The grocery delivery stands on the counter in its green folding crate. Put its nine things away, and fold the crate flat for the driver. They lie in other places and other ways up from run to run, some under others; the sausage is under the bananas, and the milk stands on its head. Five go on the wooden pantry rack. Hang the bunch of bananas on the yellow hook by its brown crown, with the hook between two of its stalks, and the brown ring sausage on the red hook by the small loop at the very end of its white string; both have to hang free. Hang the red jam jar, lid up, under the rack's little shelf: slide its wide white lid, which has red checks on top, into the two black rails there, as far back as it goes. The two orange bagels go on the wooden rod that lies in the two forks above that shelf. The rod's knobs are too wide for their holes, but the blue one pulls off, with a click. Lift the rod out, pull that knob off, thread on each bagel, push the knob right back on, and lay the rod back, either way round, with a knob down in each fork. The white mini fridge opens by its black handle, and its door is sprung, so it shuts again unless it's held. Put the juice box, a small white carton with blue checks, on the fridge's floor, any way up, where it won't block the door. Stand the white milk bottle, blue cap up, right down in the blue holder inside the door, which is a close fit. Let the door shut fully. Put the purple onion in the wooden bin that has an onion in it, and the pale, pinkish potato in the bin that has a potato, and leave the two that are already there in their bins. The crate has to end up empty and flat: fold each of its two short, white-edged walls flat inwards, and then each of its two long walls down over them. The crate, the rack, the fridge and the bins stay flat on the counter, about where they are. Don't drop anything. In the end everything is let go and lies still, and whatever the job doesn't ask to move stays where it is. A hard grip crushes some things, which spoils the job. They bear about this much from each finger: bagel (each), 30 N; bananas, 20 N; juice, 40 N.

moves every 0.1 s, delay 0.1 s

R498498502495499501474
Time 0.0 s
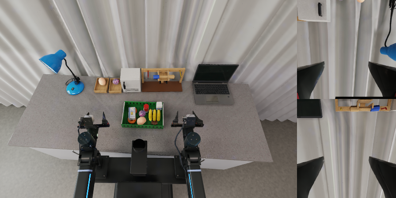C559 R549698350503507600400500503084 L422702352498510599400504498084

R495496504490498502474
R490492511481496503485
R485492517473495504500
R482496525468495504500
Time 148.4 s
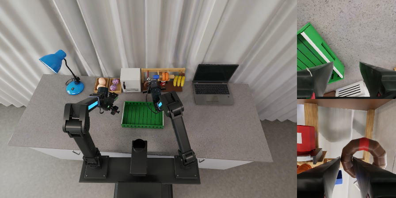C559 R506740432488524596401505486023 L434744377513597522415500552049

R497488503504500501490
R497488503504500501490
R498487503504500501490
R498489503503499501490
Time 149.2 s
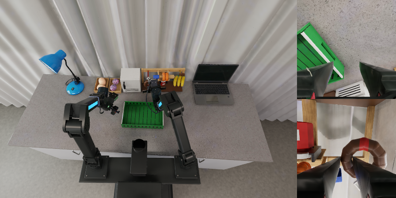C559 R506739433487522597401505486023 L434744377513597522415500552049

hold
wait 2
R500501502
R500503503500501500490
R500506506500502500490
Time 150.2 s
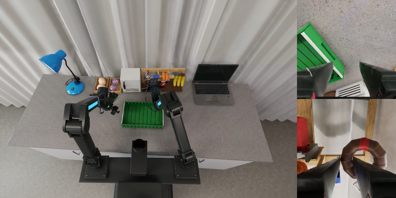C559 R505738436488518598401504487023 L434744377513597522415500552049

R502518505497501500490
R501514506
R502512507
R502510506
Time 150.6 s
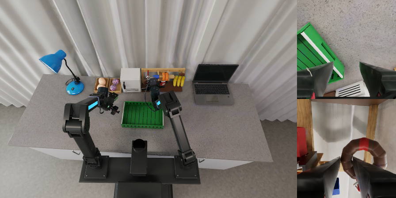C559 R504741439489519597401504488023 L434744377513597522415500552049

R502509504
R502509501
R502508500
R502508499
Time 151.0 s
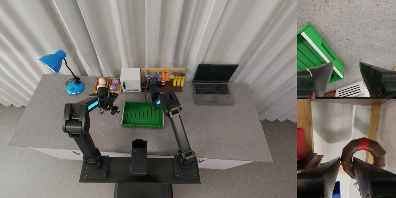C559 R505741441489519598401504488023 L434744377513597522415500552049

R501508499
R501508499
R501508499
R501506499
R501505499
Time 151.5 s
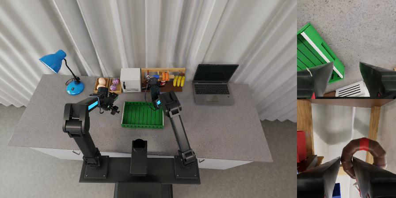C559 R505742441489520597401504488023 L434744377513597522415500552049

R501504499
R501503499
R501503499
R501503499
R501502499
R501502499
R501502500
R501502500
R501502499
R501502500
R501502500
R501502500
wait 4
R501501500500501499514
R501501500500501499513
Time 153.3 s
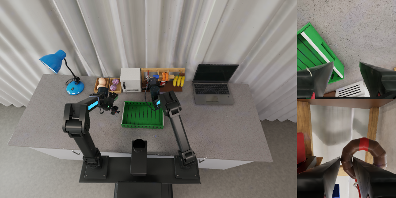C559 R504743441489520597401504488023 L434744377513597522415500552049

R501501500499500500511
R496494501
R495492501502498501500
R495492501
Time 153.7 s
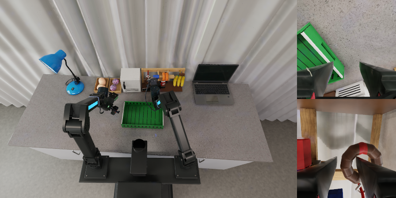C559 R506745440491523597401505490034 L434744377513597522415500552049

R497493501
R498493496
R499493491
R501492477499499499500
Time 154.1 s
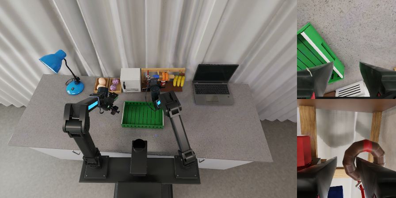C559 R506744439491522597401505490034 L434744377513597522415500552049

R503491465497498497500
R510487453488494490500 L513507501503509498460
R516486445480491483500 L525514503505517495460
R521494439472487480465 L535521504507522493464
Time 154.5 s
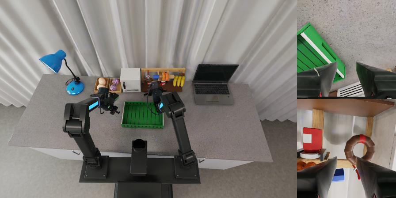C559 R509739424488533594402510484034 L436746377515596523418500557026

R526508434467484479465 L536523503508523493483
R527523429463482482479 L523514503506515495500
R526528426462481485500 L510505503503507498500
R525535425463480490500 L502500502
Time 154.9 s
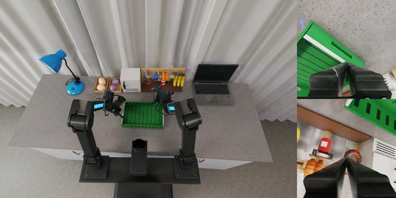C559 R519739401484569571411521459000 L446752377527593525432500573000

R524538425464480495500
R518532440472484499500
R510523455480488501500
R503511477490493502500
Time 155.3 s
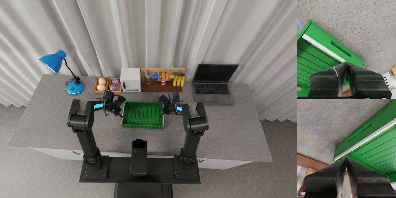C559 R528750378478591535422505437000 L446752378527593525433499574000

R499505489495496501500
R498502496
R499501497
R499501498
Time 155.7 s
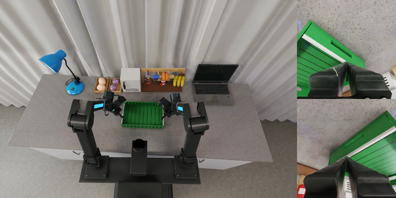C559 R529752374476593529425501434000 L446753378527593525433500574000

R498501498
R499500499
R500500499
hold
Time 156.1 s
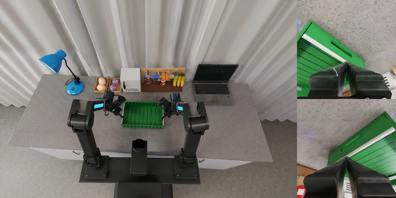C559 R528752373475593528425500433000 L446752378527593525433500574000

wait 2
R500506500 L500506501
R500512500 L500512501
R497516501 L503516500
R494517501 L506517499
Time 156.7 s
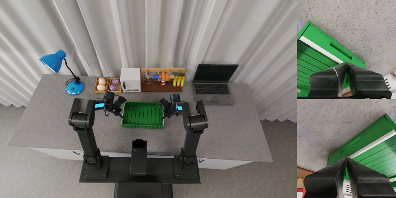C559 R528755373475593527426499433000 L447755378527593525433500574000

R487510502 L512511499
R482504502 L517504499
R479503503 L520503499
R478505503 L521506499
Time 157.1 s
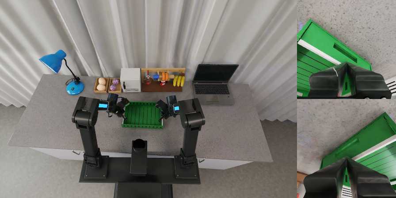C559 R523759373475593527427500432000 L452759377528593525434499575000

R480509503 L519510499
R481512503 L517513500
R485516503 L514517500
R488518503 L511519501
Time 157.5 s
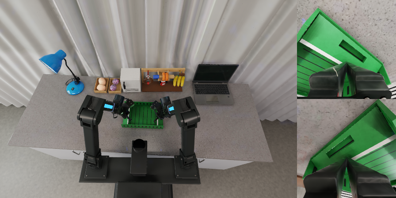C559 R516763373475593527427500432000 L459763377528593524435500576000

R493515504 L506515501
R496511503 L503511502
R502498503 L497499502
R506490501 L493489502
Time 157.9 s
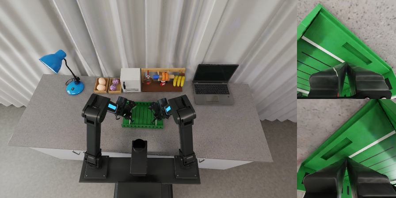C559 R513767374474593527427500432000 L462768377528593525434500575000

R513475499 L486475500
R518463500 L481464500
R515468498 L483469498
R510478496 L487479496
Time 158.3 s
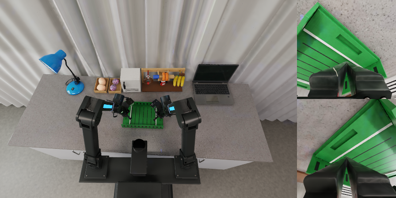C559 R517758375475593528425500434000 L458758378528592526433499574000

R505489496 L493490496
R502495499 L496496498
R501498501 L498499499
R500498501
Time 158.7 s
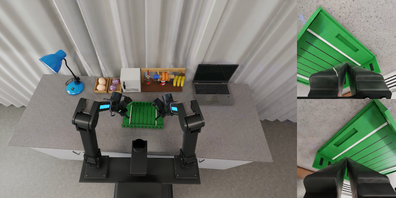C559 R519754374475593527426500433000 L456754377527593525433500575000

R500498501
R500498501
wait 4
R496498510 L505499490500501500500
R492496520500498500500 L510497481
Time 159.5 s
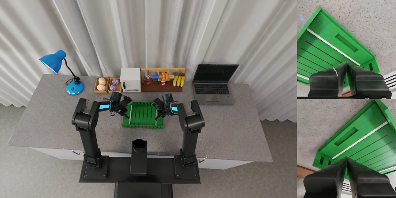C559 R519753374475593527426500433000 L456754377527593525433500574000

R483494537500496500500 L520493464500503500500
R475493546499495500500 L525491453501504500500
R473496549499494500500 L525494448501504500500
R477501545498495500500 L522498452501503500500
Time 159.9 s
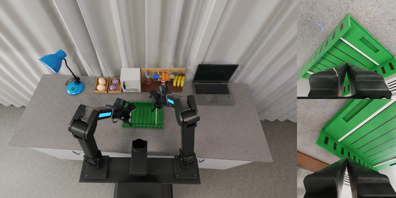C559 R511749391474592529428501430000 L464751361529593523439500579000

R487516528497497499500 L512511468
R494527514497498499500 L505521483
R498528500 L501521499
R498521494 L503515509
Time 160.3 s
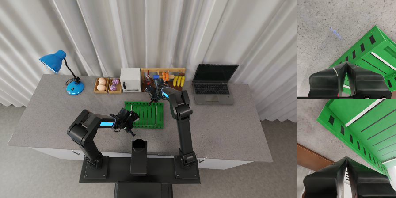C559 R507755402473593526431500428000 L468756349529593521441500581000

R497510489 L503507517
R497506484 L502501520
R497505481 L502501521
R497507481 L502504520
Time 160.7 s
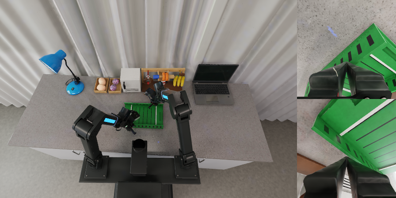C559 R507758397473593526432500427000 L468759354529593523440500580000

R498510483 L502507518
R498512485 L501510517
R498514488 L501513515
R498516489 L501515513
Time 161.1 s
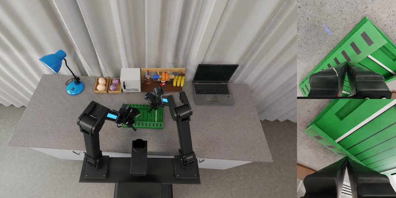C559 R506762391473593525432500427000 L469762360529593522440500580000

R499514493 L502512509
R500512496 L502509506
R500509497 L501504504
R500506498 L501502503
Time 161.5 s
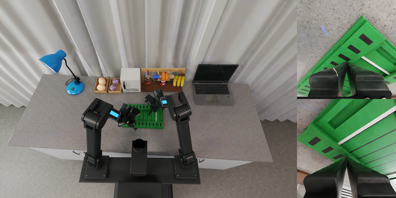C559 R506765389473593526432501427000 L469766363529593522440500580000

R500505498 L500502502
R501505498 L500502501
R501505498 L499502501
R501505498 L499502501
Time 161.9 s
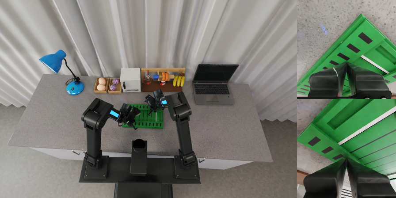C559 R506765389473593526432501427000 L469766363530593523440500580000

R501503498
R500502499
R500502499
R500502499
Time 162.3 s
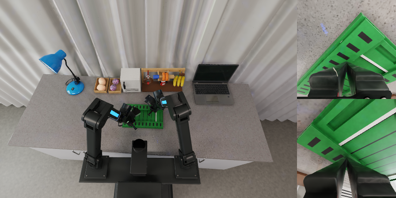C559 R506766389473593526432501427000 L469766363530592523440500580000

R500502499
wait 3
R502491499 L498491500
R504481498500501500500 L496481501500499500500
R523462491500507501540 L478463508500492499540
R539446490502513502540 L462451514501486498540
R558446486503520502540 L445452518500479498540
